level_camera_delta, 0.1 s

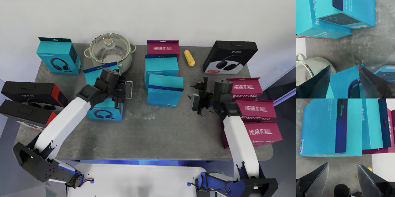R 225 708 388, -43 64 64, 7 -68 73, 41. L -78 706 400, 37 76 53, -5 59 -81, 40. Camera 945, 3 90 44, 100 -4 0

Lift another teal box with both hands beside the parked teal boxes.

R522529527500500500499 L549528536506503497499
